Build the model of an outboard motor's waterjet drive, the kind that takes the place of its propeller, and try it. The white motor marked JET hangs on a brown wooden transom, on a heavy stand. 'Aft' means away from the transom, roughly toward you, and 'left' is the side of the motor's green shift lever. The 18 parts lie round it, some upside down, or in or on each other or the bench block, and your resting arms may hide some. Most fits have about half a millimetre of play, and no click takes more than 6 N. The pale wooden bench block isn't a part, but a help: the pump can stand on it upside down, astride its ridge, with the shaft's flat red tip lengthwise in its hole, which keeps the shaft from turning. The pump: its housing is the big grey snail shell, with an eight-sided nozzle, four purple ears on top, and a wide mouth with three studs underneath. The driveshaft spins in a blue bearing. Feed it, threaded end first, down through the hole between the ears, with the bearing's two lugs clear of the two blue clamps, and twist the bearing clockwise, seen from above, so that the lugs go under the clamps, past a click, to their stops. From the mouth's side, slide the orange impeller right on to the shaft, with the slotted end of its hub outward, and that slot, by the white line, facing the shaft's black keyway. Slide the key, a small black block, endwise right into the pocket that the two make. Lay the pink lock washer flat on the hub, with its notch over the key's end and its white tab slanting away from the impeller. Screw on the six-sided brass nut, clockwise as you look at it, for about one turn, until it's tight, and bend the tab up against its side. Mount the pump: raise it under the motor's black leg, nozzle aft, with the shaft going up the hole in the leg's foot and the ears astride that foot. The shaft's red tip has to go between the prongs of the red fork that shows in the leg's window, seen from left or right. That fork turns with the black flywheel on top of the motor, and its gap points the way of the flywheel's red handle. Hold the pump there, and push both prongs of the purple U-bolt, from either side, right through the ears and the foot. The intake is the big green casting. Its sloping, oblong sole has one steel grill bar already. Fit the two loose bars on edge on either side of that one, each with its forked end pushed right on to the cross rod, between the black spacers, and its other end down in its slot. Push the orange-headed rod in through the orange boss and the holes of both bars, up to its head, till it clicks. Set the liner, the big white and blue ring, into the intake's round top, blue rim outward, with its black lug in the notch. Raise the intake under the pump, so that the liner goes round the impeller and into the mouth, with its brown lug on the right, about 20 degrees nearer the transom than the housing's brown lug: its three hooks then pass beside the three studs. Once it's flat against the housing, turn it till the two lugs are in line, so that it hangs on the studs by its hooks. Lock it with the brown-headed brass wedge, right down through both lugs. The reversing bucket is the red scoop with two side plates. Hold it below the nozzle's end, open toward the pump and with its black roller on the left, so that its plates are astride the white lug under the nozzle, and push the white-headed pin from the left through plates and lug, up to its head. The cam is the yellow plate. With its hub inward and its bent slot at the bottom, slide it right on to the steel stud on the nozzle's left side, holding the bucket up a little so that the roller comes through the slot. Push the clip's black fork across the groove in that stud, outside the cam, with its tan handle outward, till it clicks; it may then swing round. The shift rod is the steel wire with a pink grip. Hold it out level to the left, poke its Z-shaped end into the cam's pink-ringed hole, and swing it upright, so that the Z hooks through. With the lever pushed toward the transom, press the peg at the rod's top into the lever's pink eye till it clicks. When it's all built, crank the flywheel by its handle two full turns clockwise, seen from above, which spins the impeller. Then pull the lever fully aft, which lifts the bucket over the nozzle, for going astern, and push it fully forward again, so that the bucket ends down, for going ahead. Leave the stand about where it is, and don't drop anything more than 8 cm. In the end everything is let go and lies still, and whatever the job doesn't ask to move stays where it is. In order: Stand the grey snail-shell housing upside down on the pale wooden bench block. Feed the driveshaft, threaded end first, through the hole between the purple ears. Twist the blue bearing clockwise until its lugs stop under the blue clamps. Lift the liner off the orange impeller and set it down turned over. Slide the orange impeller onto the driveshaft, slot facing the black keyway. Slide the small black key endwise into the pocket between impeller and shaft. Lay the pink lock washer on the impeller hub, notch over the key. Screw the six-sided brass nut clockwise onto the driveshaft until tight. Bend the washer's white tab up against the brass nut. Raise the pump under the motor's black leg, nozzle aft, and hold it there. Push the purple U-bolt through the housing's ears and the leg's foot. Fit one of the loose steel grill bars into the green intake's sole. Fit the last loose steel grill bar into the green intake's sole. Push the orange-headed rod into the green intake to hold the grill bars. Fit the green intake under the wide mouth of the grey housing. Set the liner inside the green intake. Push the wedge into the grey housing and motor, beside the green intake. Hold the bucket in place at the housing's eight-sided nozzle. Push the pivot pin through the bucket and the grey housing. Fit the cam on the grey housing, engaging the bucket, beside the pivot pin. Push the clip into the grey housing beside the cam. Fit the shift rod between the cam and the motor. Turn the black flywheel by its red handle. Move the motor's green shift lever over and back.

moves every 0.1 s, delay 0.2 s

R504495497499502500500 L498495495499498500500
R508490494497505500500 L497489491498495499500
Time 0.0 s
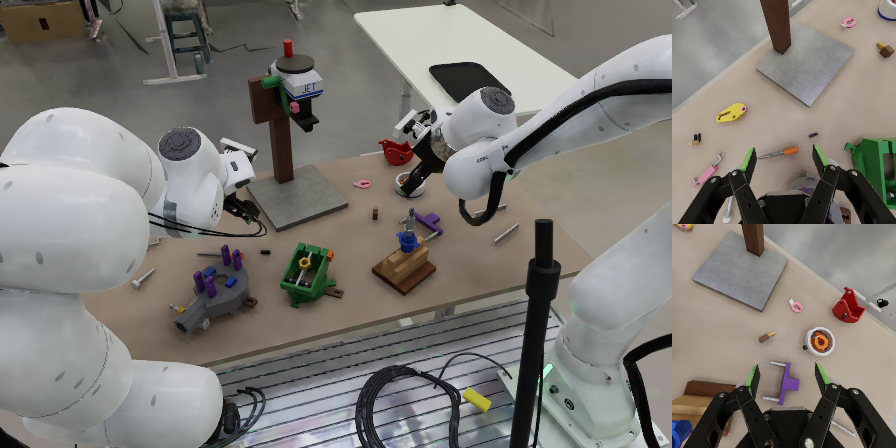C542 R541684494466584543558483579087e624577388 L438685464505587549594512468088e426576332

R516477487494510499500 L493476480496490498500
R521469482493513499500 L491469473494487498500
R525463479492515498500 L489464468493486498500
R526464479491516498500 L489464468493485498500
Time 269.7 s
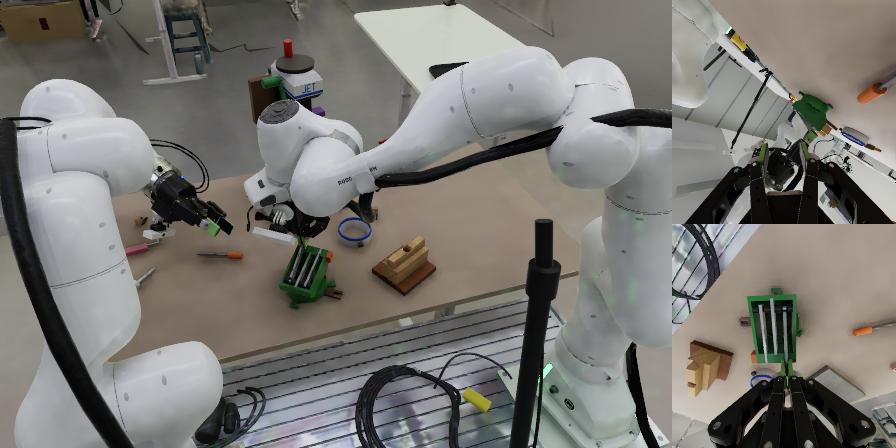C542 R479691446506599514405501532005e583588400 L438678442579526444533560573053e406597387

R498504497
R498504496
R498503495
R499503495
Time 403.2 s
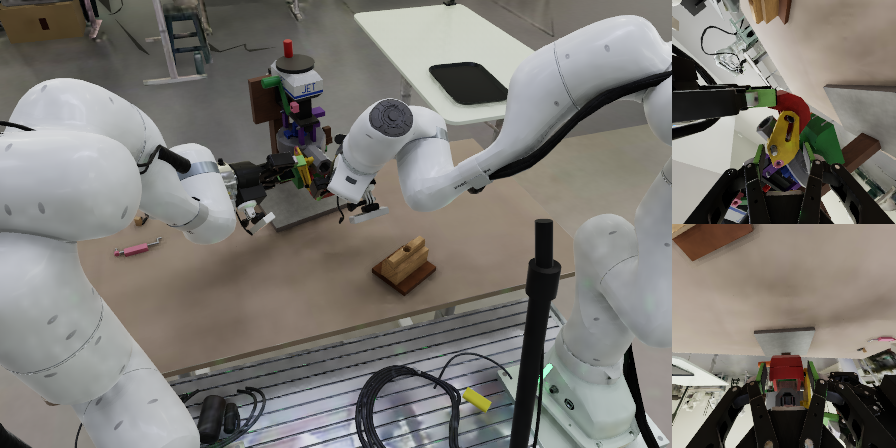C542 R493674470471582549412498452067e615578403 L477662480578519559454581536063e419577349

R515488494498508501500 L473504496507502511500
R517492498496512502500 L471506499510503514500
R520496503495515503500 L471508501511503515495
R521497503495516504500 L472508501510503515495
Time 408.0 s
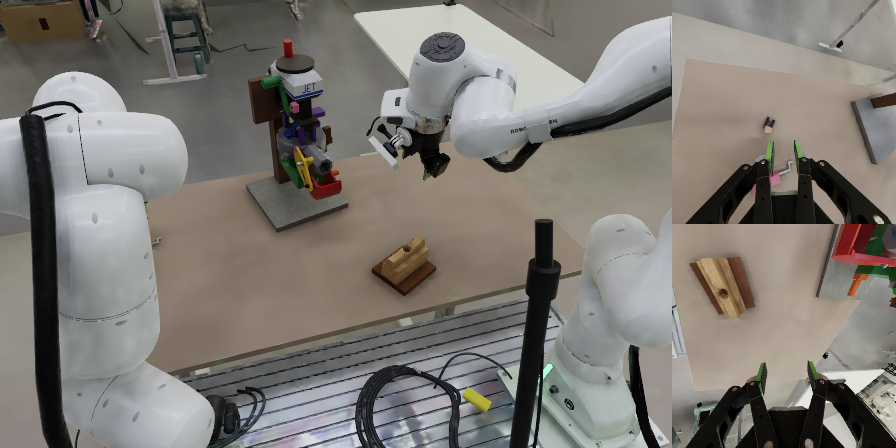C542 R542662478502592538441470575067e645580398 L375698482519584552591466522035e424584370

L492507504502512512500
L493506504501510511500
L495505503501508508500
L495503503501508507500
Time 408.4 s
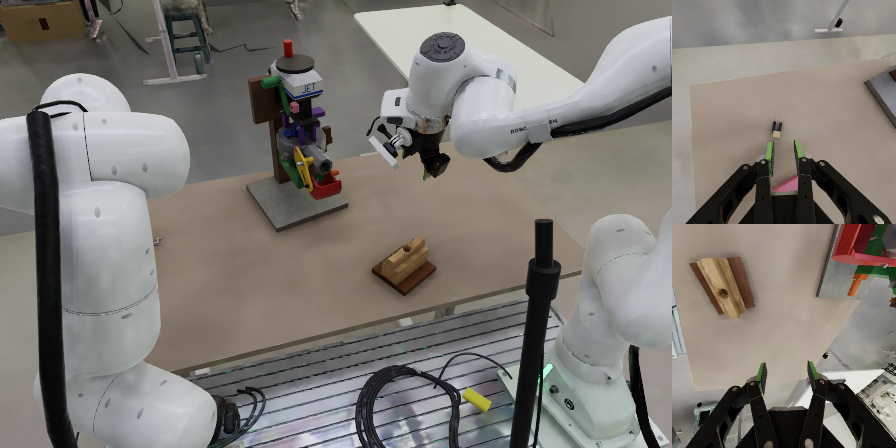C542 R541662478502592538441470575067e645580398 L371701483513585551598483503035e424585372

L495504503501509508500
L495504504501507508500
L497504503501505506500
L497502503501505505500
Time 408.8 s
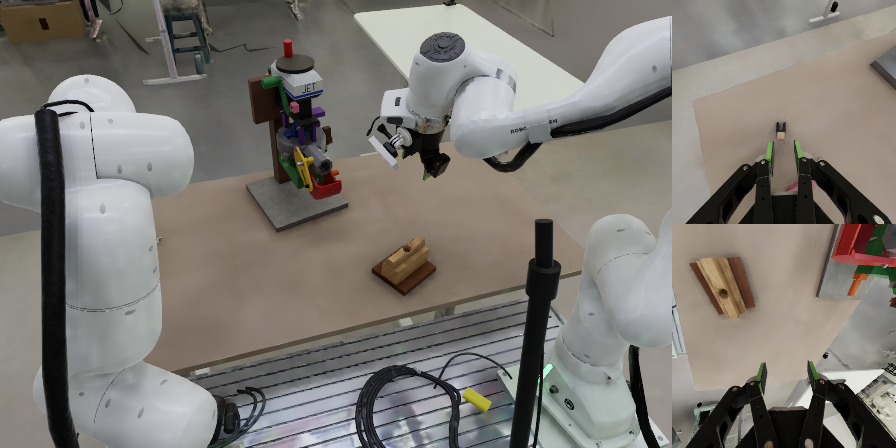C542 R541662478502592538441470575067e645580398 L370703483510586550599494490035e425586374

L498501502500503503500
L498500502
L500499502
hold
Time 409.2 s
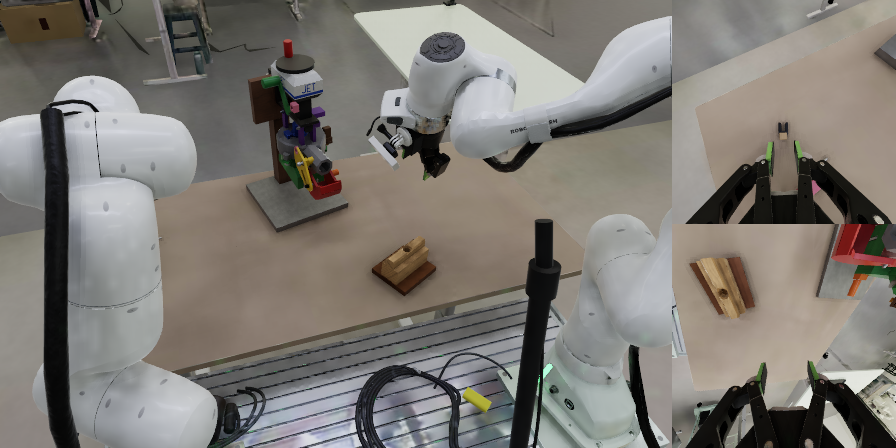C542 R541662478502592538441470575067e645580398 L369704483508586550599500485035e425587375

hold
L500502503
L500504504
L500508506
L500509507500501500500
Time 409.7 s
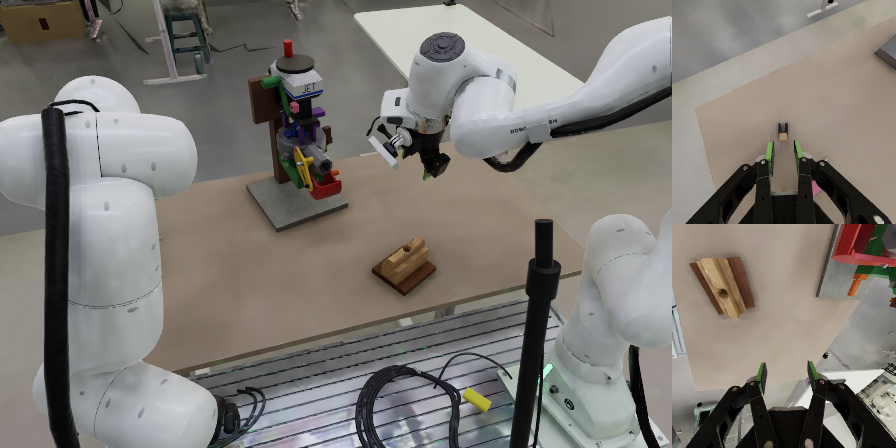C542 R541662478502592538441470575067e644580398 L369704484508587549599500485035e425587376

L500508506
L499504504
L500504504
L500505505
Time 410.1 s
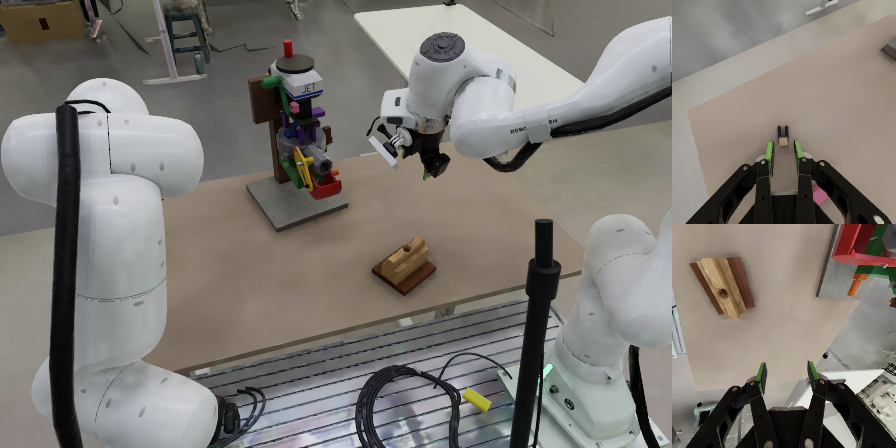C542 R541662478502592538441470575067e644580398 L369708486508587549599500484035e426589379

L500507506500501500500
L500504504
L500502503
L500502502
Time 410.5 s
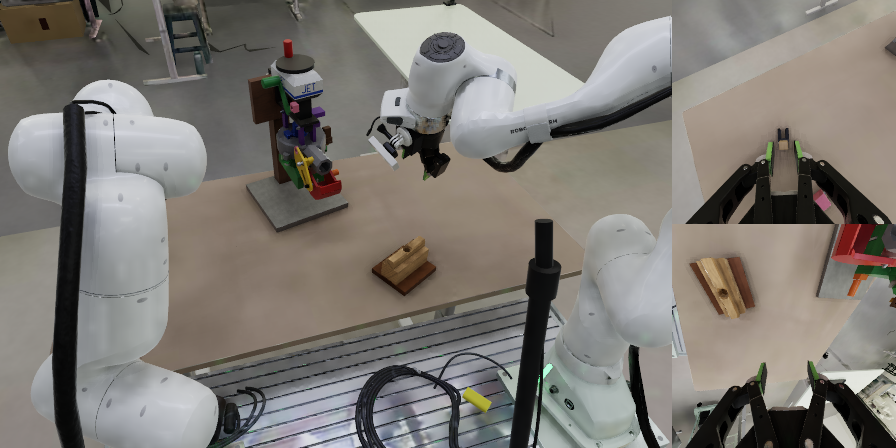C542 R541662478502592538441470575067e644580398 L369710487509587549599500483035e426590381

L500502502
L499501502
L499499502500500500464
L500500502500500500464
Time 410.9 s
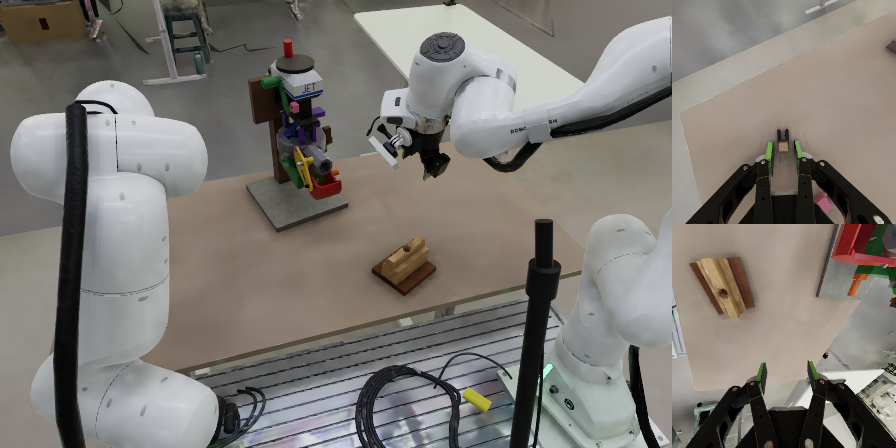C542 R541662478502592538441470575067e644580398 L369711487509587549599499483035e426591382

L500500501500500500468
L500500500500500500478
L500500500500500500486
L500500500500500500486
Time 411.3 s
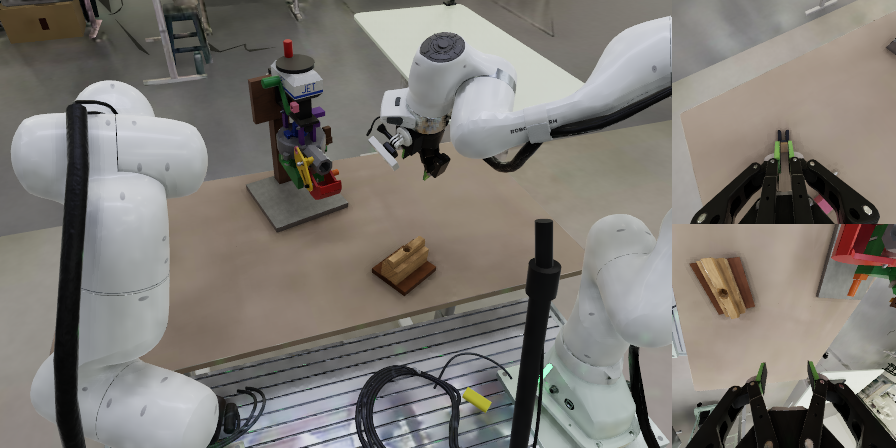C542 R541662478502592538441470575067e644579398 L369710487509587549599499483014e426591382

L500500500500500500486
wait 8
R493499499501499502500 L500496500
R486498498503498503500 L500493500
R474497496506496506500 L504486499499499498490
R467497496509495508500 L507482498499497497490
R473498496507496508500 L508485497499497497490
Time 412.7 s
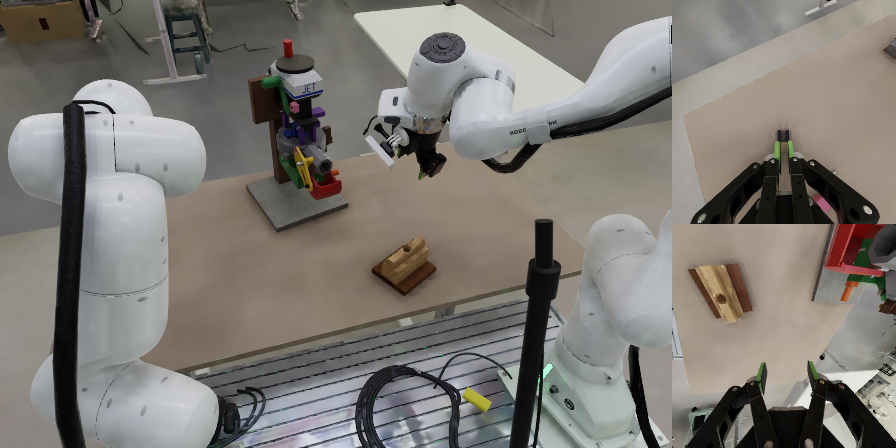C542 R537661477498591540440466573067e644579398 L369709488509587549599499483014e426590381

R474498497507497507500 L514487496497495494490
R469496497508496508500 L521487494495493491490
R472498496507497507500 L519486496496494493490
R482500498505498505500 L521487493496492491490
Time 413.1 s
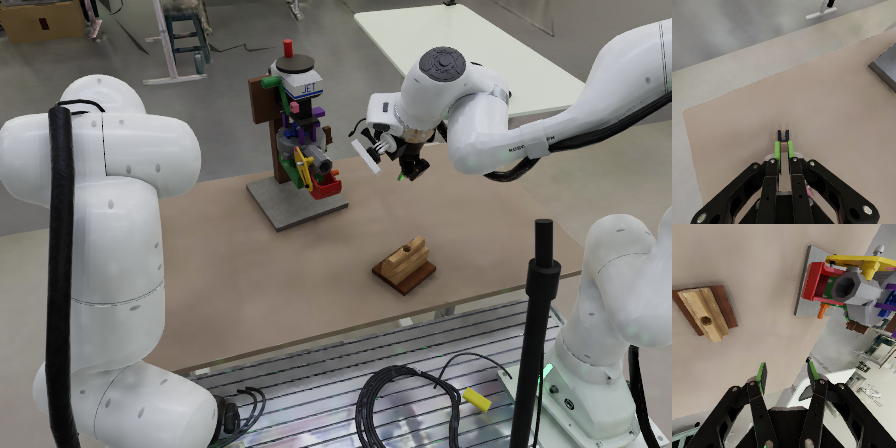C542 R525659475485586549440453565067e642579398 L374703487513587547599491490014e426587376

R486496500505498505500 L527488493495490488490
R491498499503498503500 L521489496497494492490
R497502499 L518489495496493492490
L524489493494490489490
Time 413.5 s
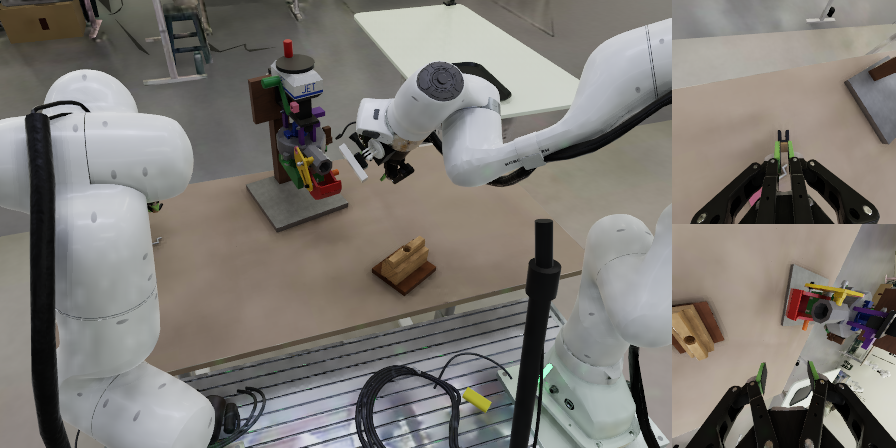C542 R517658474477581554442444559067e639578397 L384697486520587545597477501014e425584369

L522488496496494492490
L519488494497493492490
L524490492495490489490
L523489496497494492490
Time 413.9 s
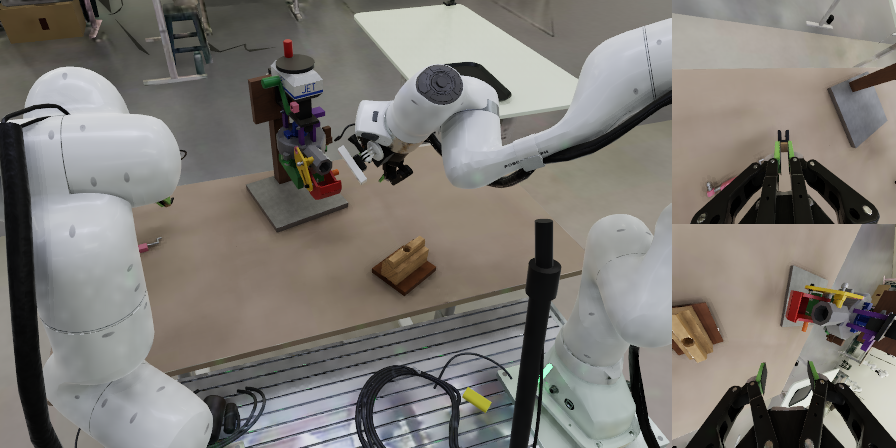C542 R516658474477580555442444558067e638578397 L392692484527586543593465514014e423581364

L519489495496493492490
L524489494495490488490
L521489496497494492490
L518491495497494492490
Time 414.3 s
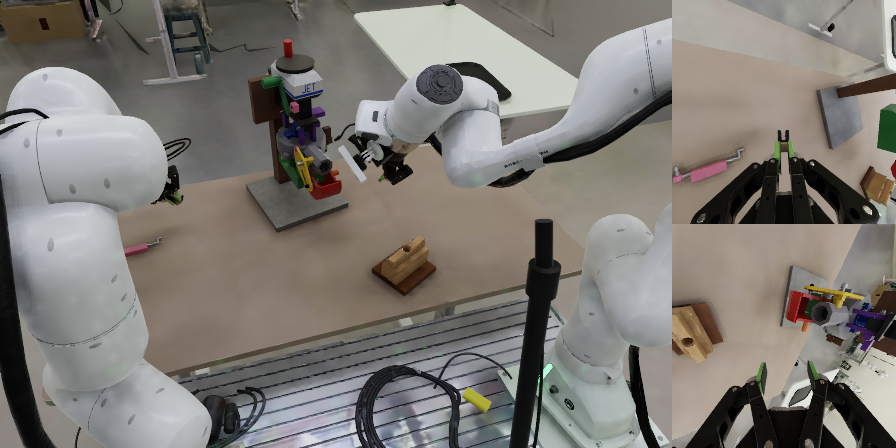C542 R516658474477580555442443558067e638578397 L402688482534584542584453527014e421580358

L524490494494490489490
L523488496497493491490
L520489495497493492490
L525489494495490489490
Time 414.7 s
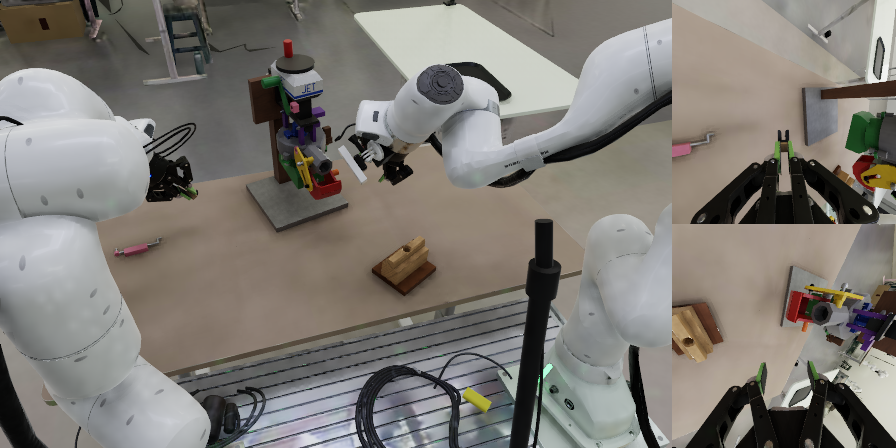C542 R516658474477580555442444558067e638578397 L412682481541581541573443538014e418578353

L522490496497494491490
L519490496497493492490
L524489495495490489490
L523489496497494491490
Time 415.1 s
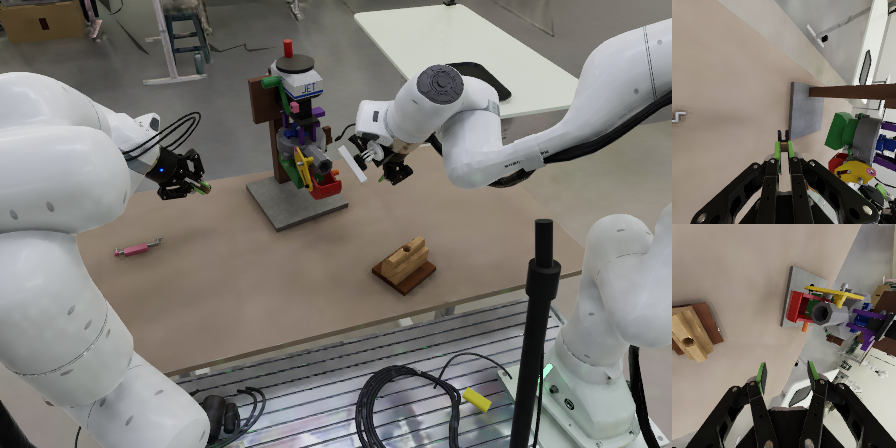C542 R516658474477581555442444558067e639578397 L420678479547578542561437548014e415578348

L520491496497493491490
L524489496495490488490
L522489496497493492490
L520490496497493492490
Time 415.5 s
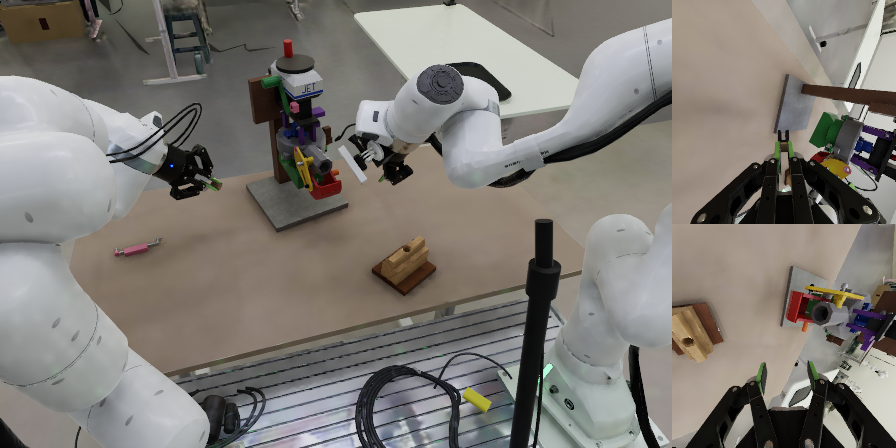C542 R516658474477581555442444558067e639578397 L429673478553573544544432559014e413577344

L525489495495490489490e500499490
L522489496497493491490e501499491
L519492496497493492490
L524488495495490488490
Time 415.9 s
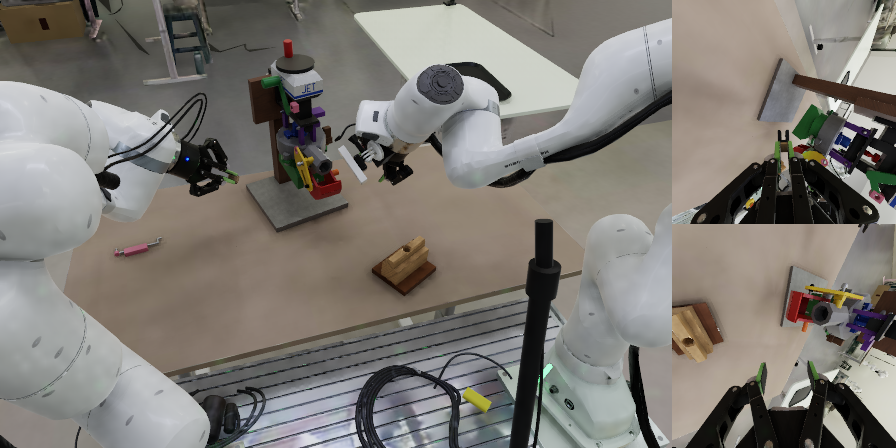C542 R516658474477581554442444558067e639578397 L439668477557567547528430566014e412577339

L522489496497493491490
L520491496497493492490
L524489496495490488490
L522490496497493491490
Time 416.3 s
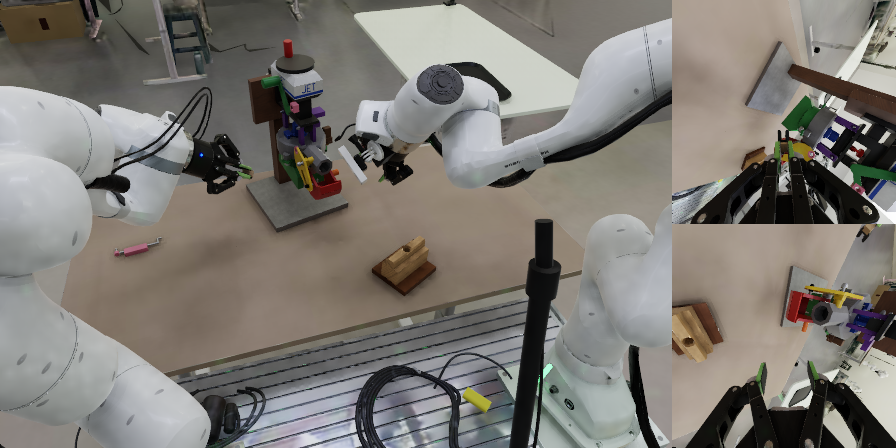C542 R516658474477580555442443558067e639578397 L447663475560562550511431572014e411577335

L520492495497493492490
L523488496495491488490
L522489496497493491490
L520493496497493493490
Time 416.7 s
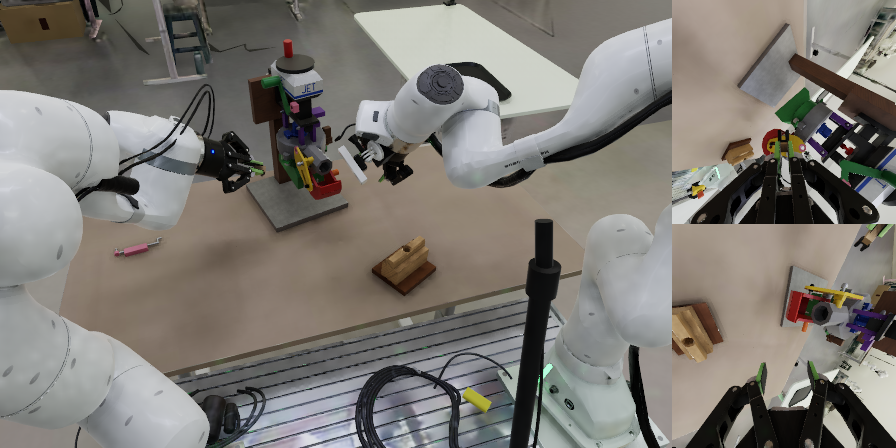C542 R516658474477580555442443558067e639578397 L456659474563556554492435576014e410578333

L520490496495492490490
L522488496497493491490
L517494497497494493490
L512495498497495494490
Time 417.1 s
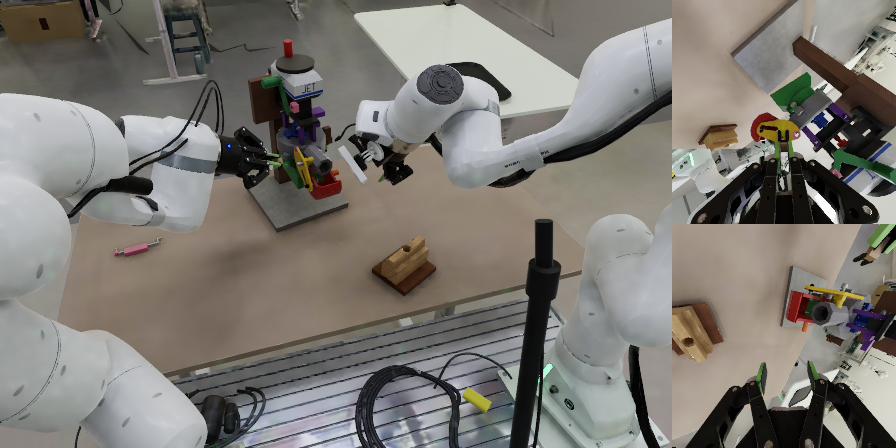C542 R516658474477580555442443558067e639578397 L466654473564550558476441577014e409578331

L513494497498495495490
L511494498498496495490
L509496498499497496490
L505498499499498497490
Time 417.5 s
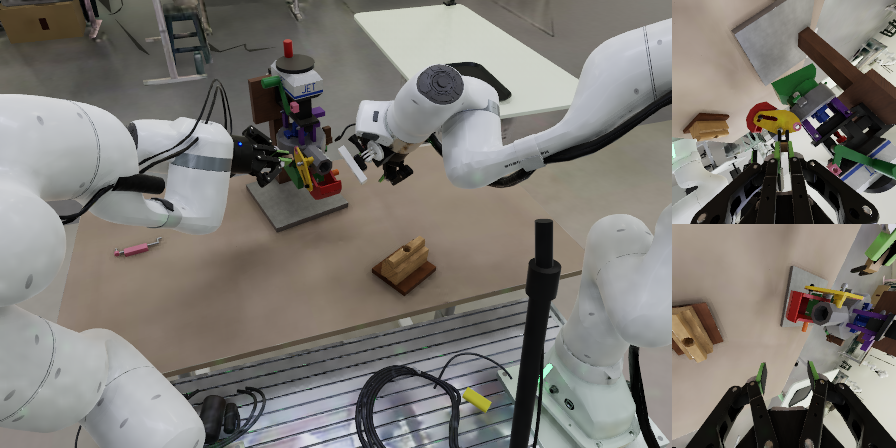C542 R516658474477580555442443558067e639578397 L471651472564547561466446577014e409578331

L506498499499498497490
L507498499499498497490
L507497499499497497490
L506497499499497498490
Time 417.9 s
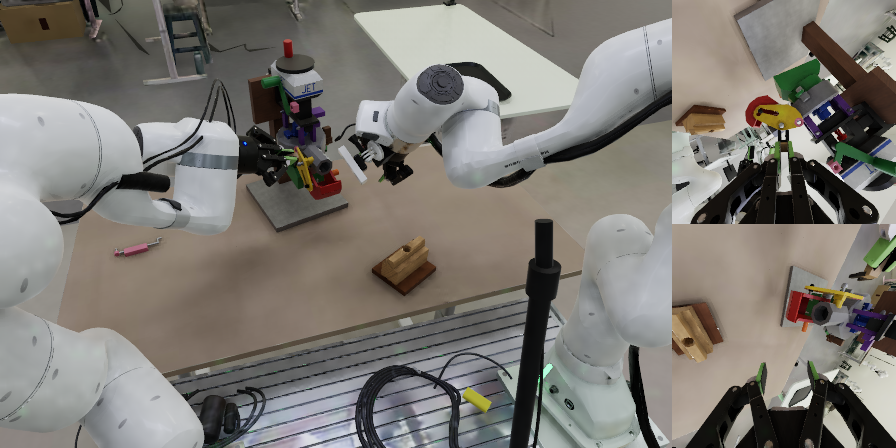C542 R516658474477580555442443558067e639578397 L474650471564545562461449577014e409578331

L503499500
hold
hold
hold
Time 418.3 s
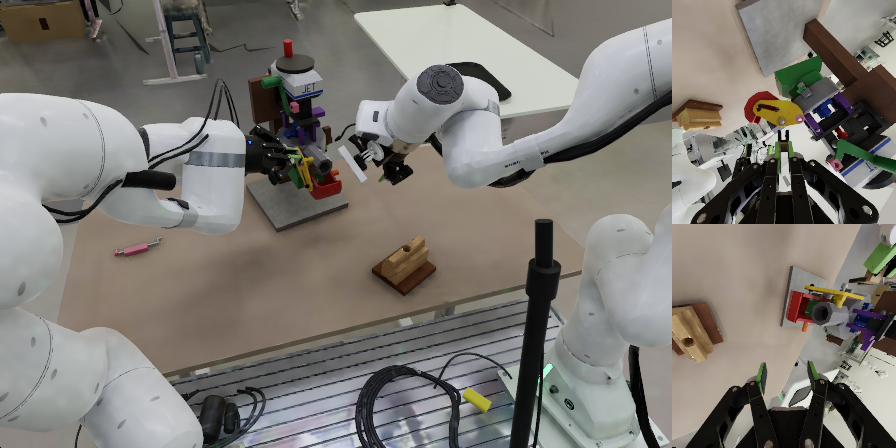C542 R516658474477580555442443558067e639578397 L475649471563544564458450576014e409578331

L501501501
L502502501
L504502503499501499490
L504503504
L504504505
